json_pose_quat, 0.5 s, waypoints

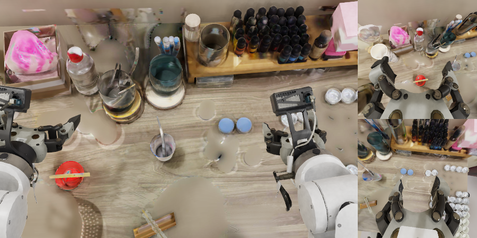R 446 -221 194, 73 11 -67, 17 -99 3, 77. L 464 238 245, 83 -13 -55, -15 -99 1, 121. Camera 188 -6 1032, 31 -1 -95, -3 -100 0
{"right": {"position": [0.446, -0.221, 0.194], "rotation": [0.022, -0.911, -0.081, -0.404], "gripper": 0.077}, "left": {"position": [0.464, 0.238, 0.245], "rotation": [0.038, 0.877, -0.063, 0.474], "gripper": 0.121}}

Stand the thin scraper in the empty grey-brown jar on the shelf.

{"right": {"position": [0.398, -0.063, 0.112], "rotation": [0.009, -0.978, -0.166, -0.123], "gripper": 0.027}}
